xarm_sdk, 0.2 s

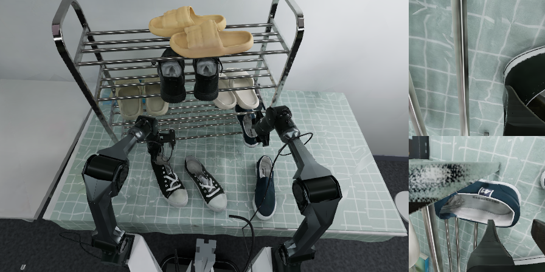R 426 -199 175, 32 8 -94, -92 -22 -33, 48. L 375 223 61, 6 2 -100, -98 -18 -6, 12. Camera -113 10 907, 57 1 -82, 5 -100 3
right.set_servo_cartesian([425.8, -199.2, 175.2, -160.6, 0.2, -76.5])
right.set_gripper_position(426)
left.set_servo_cartesian([374.7, 223.1, 60.9, -176.6, 0.6, -79.7])
left.set_gripper_position(105)

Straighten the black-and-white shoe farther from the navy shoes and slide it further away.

right.set_gripper_position(429)
left.set_servo_cartesian([378.5, 219.5, 66.7, -176.7, -0.4, -89.3])
left.set_gripper_position(0)
